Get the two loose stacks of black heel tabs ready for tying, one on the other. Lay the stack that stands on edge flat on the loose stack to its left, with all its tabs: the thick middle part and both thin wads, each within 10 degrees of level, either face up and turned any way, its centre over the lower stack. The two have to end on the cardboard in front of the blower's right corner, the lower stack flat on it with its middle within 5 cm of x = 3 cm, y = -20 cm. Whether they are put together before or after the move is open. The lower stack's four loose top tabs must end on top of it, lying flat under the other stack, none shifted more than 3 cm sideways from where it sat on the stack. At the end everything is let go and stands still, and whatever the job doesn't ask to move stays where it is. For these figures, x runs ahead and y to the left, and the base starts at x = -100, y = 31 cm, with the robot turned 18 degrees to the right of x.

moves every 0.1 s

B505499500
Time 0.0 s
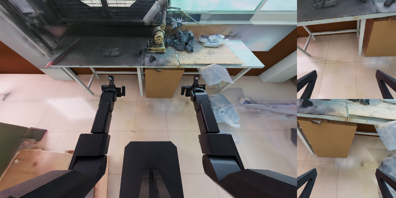C560 R573626352509553584599486498099e578604235 L439627351492554584599512502099e433604234

R502501499 L498502499 B510498500
R502501499 L498502499 B515497500
L498501499 B519496500
L498501499 B520495500
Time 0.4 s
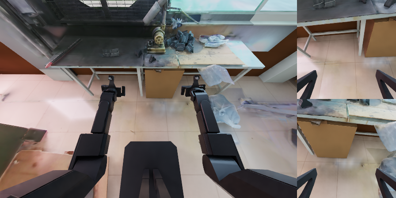C560 R573626352509553584599486498099e578604234 L439627351492554584599512502099e433604233

B521495500
B520495500
B520495500
B520495500
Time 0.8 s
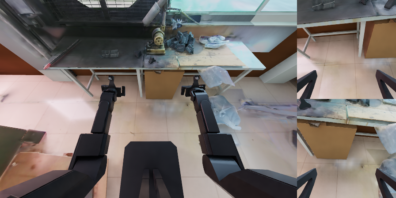C560 R573626352509553584599486498099e578604234 L439627351492554584599512502099e433604233

B520495500
B521495500
B521495500
B521495500
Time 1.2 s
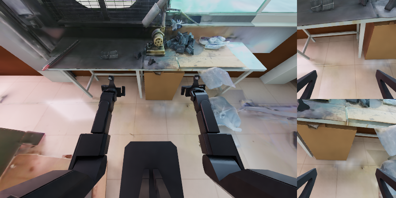C560 R573626352509553584599486498099e578604234 L439627351492554584599512502099e433604233

B521495500
B520495500
B520495500
B520495500
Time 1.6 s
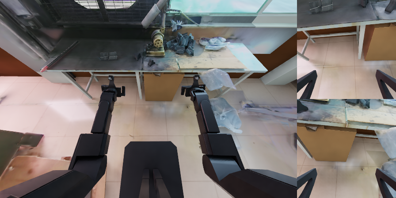C560 R573626352509553584599486498099e578604234 L439627351492554584599512502099e433604233

B520495500
B521495500
B521494500
B521494500
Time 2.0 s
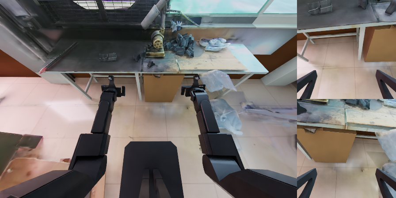C560 R573626352509553584599486498099e578604234 L439627351492554584599512502099e433604233

B521494499
B520495499
B520495500
B520495500
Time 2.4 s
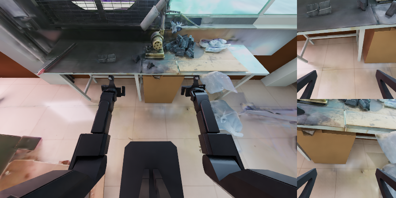C560 R573626352509553584599486498099e578604234 L439627351492554584599512502099e433604233

B520495500
B521495500
B521495500
B521495500
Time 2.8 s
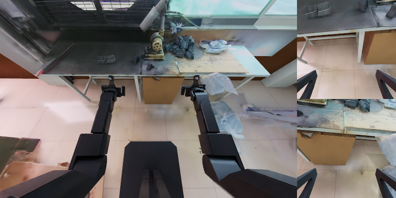C560 R573626352509553584599486498099e578604234 L439627351492554584599512502099e433604233

B521495500
B520495500
B520495500
B520495500
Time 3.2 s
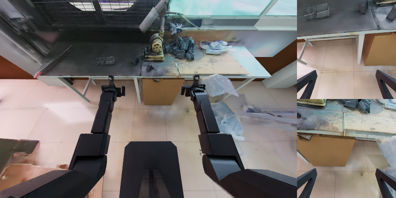C560 R573626352509553584599486498099e578604234 L439627351492554584599512502099e433604233

B520495500
B520495500
B521495500
B521495500
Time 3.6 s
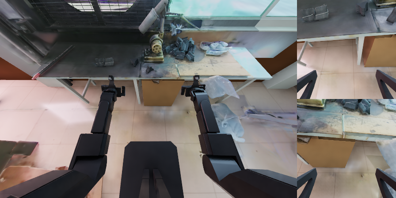C560 R573626352509553584599486498099e578604234 L439627351492554584599512502099e433604233

B521495499
B521495499
B520495500
B520495500
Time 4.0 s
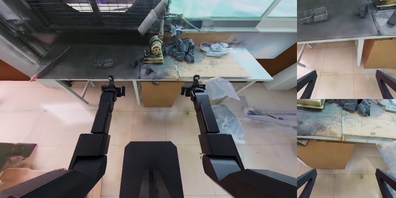C560 R573626352509553584599486498099e578604234 L439627351492554584599512502099e433604233

B520495500
B520495500
B520495500
B521495500
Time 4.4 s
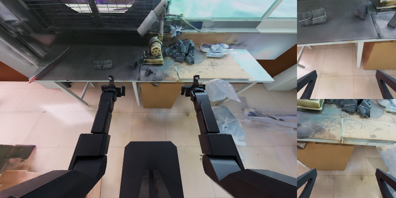C560 R573626352509553584599486498099e578604234 L439627351492554584599512502099e433604233

B521495500
B521495500
B521494500
B520494500
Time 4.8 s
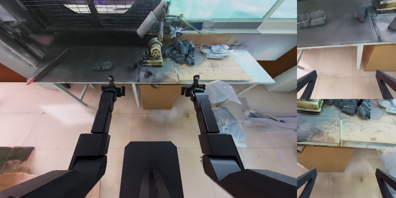C560 R573626352509553584599486498099e578604234 L439627351492554584599512502099e433604233

B520494500
B520495500
B520495499
B521495499
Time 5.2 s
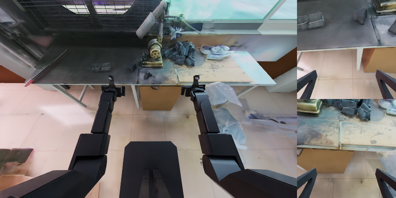C560 R573626352509553584599486498099e578604234 L439627351492554584599512502099e433604233

B521495500
B521495500
B521495500
B520495500
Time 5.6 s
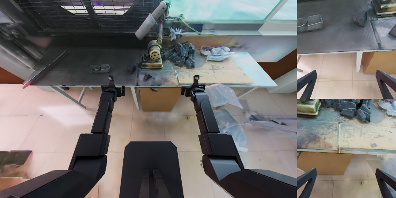C560 R573626352509553584599486498099e578604234 L439627351492554584599512502099e433604233

B520495500
B520495500
B520495500
B521495500
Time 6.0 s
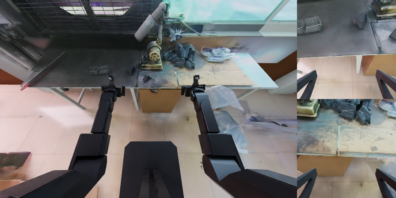C560 R573626352509553584599486498099e578604234 L439627351492554584599512502099e433604233

B521495500
B521495500
B521495500
B520495500
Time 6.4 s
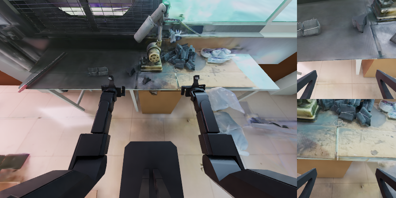C560 R573626352509553584599486498099e578604234 L439627351492554584599512502099e433604233

B520495500
B520495500
B520495499
B520495499
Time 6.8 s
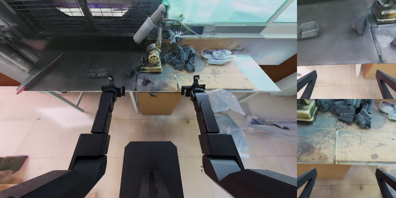C560 R573626352509553584599486498099e578604234 L439627351492554584599512502099e433604233

B521495500
B521495500
B521495500
B521495500
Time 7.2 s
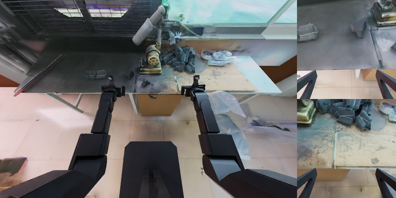C560 R573626352509553584599486498099e578604234 L439627351492554584599512502099e433604233

B520495500
B520495500
B520495500
B520495500
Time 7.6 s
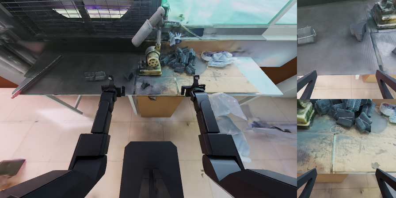C560 R573626352509553584599486498099e578604234 L439627351492554584599512502099e433604233

B520494500
B521494500
B521494500
B521495500
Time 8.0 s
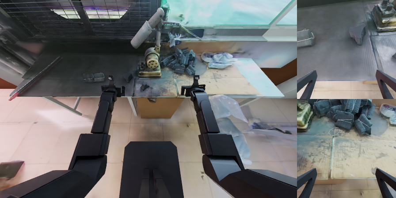C560 R573626352509553584599486498099e578604234 L439627351492554584599512502099e433604233

B521495499
B520495499
B520495500
B520495500
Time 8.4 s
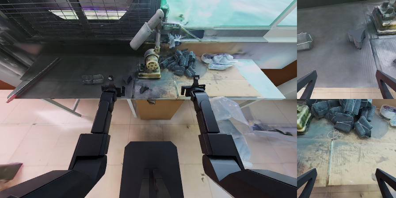C560 R573626352509553584599486498099e578604234 L439627351492554584599512502099e433604233

B520495500
B521495500
B521495500
B521495500
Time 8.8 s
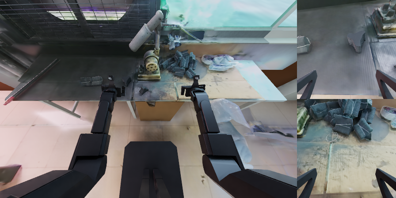C560 R573626352509553584599486498099e578604234 L439627351492554584599512502099e433604233

B521495500
B520495500
B520495500
B520495500
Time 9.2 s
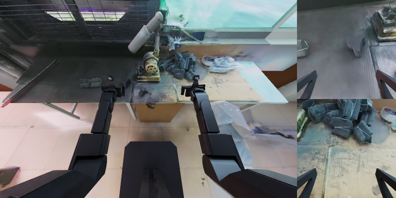C560 R573626352509553584599486498099e578604234 L439627351492554584599512502099e433604233

B520495500
B520495500
B521495500
B521495499
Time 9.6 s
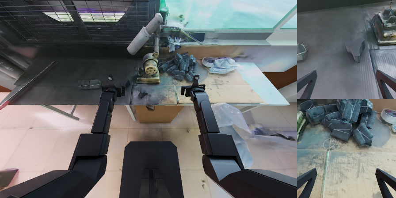C560 R573626352509553584599486498099e578604234 L439627351492554584599512502099e433604233

B521495499
B521495500
B520495500
B520495500
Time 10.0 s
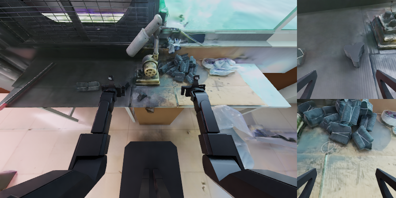C560 R573626352509553584599486498099e578604234 L439627351492554584599512502099e433604233

B520495500
B520495500
B521495500
B521495500
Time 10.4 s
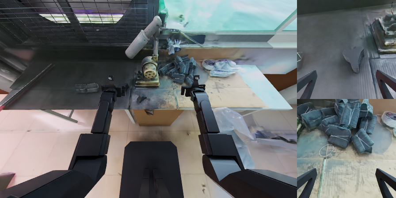C560 R573626352509553584599486498099e578604234 L439627351492554584599512502099e433604233

B521495500
B521494500
B520494500
B520495500
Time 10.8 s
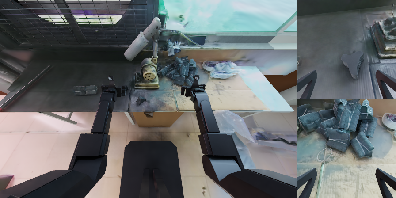C560 R573626352509553584599486498099e578604234 L439627351492554584599512502099e433604233

B520495500
B520495500
B520495499
B521495499
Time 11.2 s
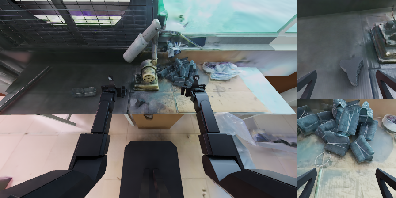C560 R573626352509553584599486498099e578604234 L439627351492554584599512502099e433604233

B521495500
B521495500
B521495500
B520495500
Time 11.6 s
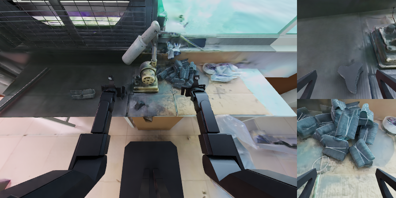C560 R573626352509553584599486498099e578604234 L439627351492554584599512502099e433604233

B520495500
B520495500
B520495500
B520495500
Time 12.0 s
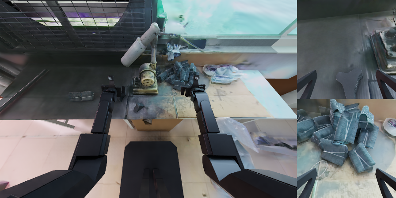C560 R573626352509553584599486498099e578604234 L439627351492554584599512502099e433604233

B521495500
B521495500
B521495499
B521495500
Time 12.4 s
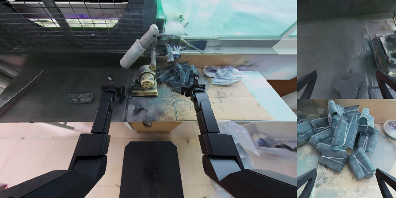C560 R573626352509553584599486498099e578604234 L439627351492554584599512502099e433604233

B520495500
B520495500
B520495500
B520495500
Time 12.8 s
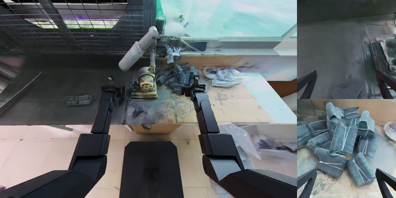C560 R573626352509553584599486498099e578604234 L439627351492554584599512502099e433604233

B520494500
B521494499
B521494499
B521495500
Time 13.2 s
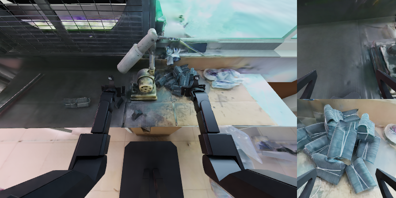C560 R573626352509553584599486498099e578604234 L439627351492554584599512502099e433604233

B516496500
B511497500
B506498500
hold
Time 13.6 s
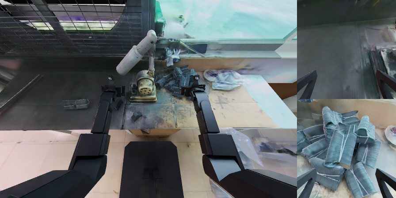C560 R573626352509553584599486498099e578604234 L439627351492554584599512502099e433604233

hold
hold
L499504495493502501493
L497508490486505501493
L492505491485506502500
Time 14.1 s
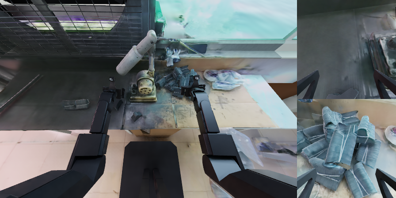C560 R573626352509553584599486498099e578604234 L439633347495567574599512496092e431603234

L489499494486505503500
L494497497486505502500
L497498497486506502500
L496500497486506502500
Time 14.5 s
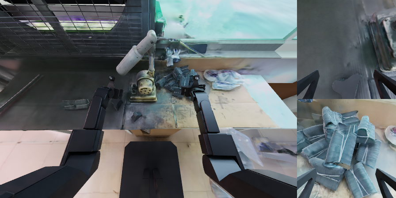C560 R573626352509553584599486498099e578604234 L437634343498581559598512487092e426601237

L494502496485506502500
L494505495484506502500
L493507494483506503500
L493508493483506502500
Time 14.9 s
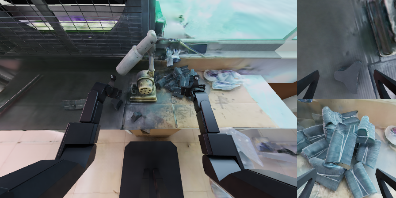C560 R573626352509553584599486498099e578604234 L436636339501593536596509474092e421598244

L493507494484505502500
L492508493484505503500
L494507494486504502500
L494506496489503502500
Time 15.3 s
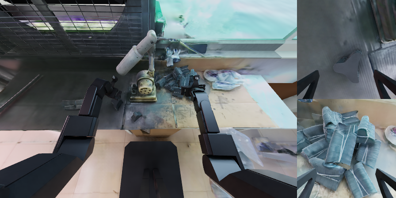C560 R573626352509553584599486498099e578604234 L435638336501599516594505467092e419595250

L494505496491503501500e485488512
L494505495491503501500e483487512
L489505494491503504500
L493505496491502502500
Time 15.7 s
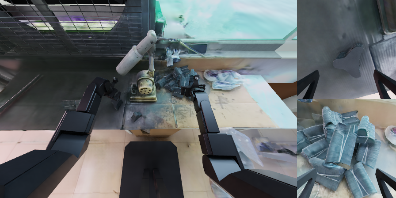C560 R573626352509553584599486498099e578604234 L433640334501600506593502463092e415592254

L498504498494502501500
L496502500
L495500500e491494502
L497500500e492495502
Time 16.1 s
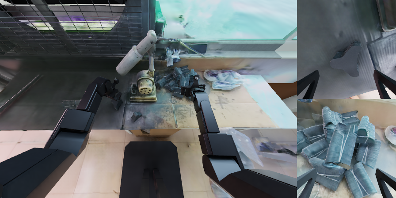C560 R573626352509553584599486498099e578604234 L434641333501600500592499462092e414590256

L494500501
L497499502
L498499501
hold
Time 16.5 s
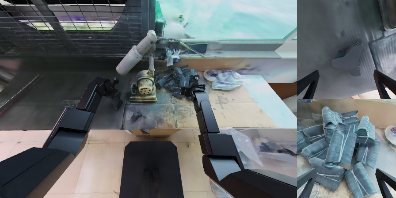C560 R573626352509553584599486498099e578604234 L433641333500600500592500461092e413590256

hold
hold
hold
hold
L500510497501499500500
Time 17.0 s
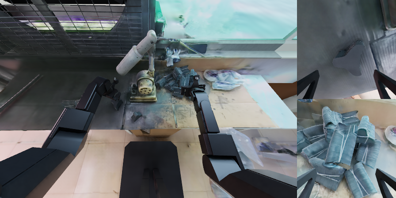C560 R573626352509553584599486498099e578604234 L433641333500600500592500461092e412590256

L500519494501497500500
L500527491
L502532489497500499500e498499500
L503529491497501499500e497497503
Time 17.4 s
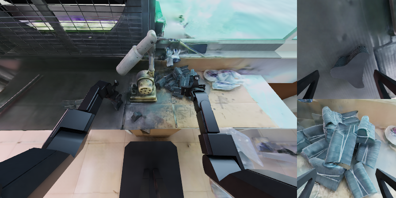C560 R573626352509553584599486498099e578604234 L433649333501600503593500463092e412590256

L500517493497501501500
L496511497
L499509500
L500510499
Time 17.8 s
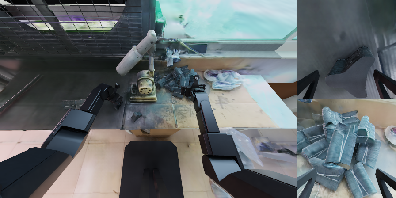C560 R573626352509553584599486498099e578604234 L433653332500600501593500464092e412589257

L502510499e498497504
L503509499e498496505
L501508499
L498508499
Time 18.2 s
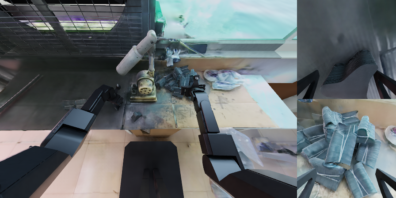C560 R573626352509553584599486498099e578604234 L433657332500600501593500463092e412588258

L499507499
L501504499
L503501500
L503500500
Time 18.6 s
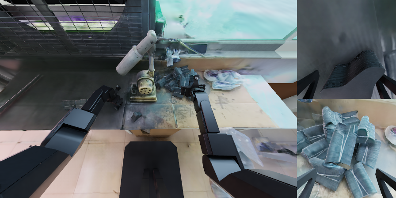C560 R573626352509553584599486498099e578604234 L432658332500600501593500464092e412588258

L503500500
L503500500
L503500500
L503500500
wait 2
L500500500500500500460
L500500500500500500460
L500500500500500500464
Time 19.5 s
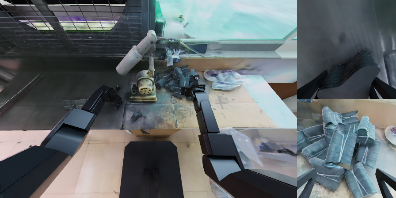C560 R573626352509553584599486498099e578604234 L432658332500600501593500464061e412588258

L500500500500500500481
L501500500500500500482
L500500500500500500482
L501500500500500500482
L501483500500502500490
L501466500500503500490
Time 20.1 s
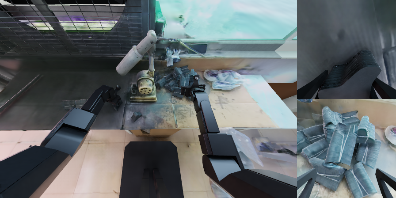C560 R573626352509553584599486498099e578604234 L433656331499600498593500462061e411588258

L509452499503511499490
L511447495503517499490
L518461487503517499490e478487495
L525475485503516500490e481487499
